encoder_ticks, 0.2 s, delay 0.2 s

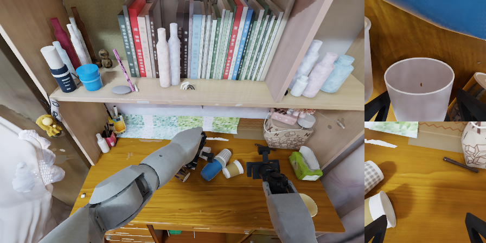R joints 6 -9 -1 97 -1 -39 -1, 593 -299 134, 78 -10 -61, -1 -99 15, 89. L joints 48 6 -67 -43 -41 18 71, 660 9 45, 2 10 -100, -95 30 1, 76. Torso joints -170. Base. Camera 155 60 872, 69 -1 -72, 0 -100 0
2120,1949,2041,3150,2041,1603,2036,89,2590,2121,1282,1563,1586,2256,2852,76,-170,0,0,2048

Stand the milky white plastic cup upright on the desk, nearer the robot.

2120,1949,2041,3150,2041,1603,2036,89,2588,2108,1282,1594,1587,2245,2835,77,-170,0,0,2048
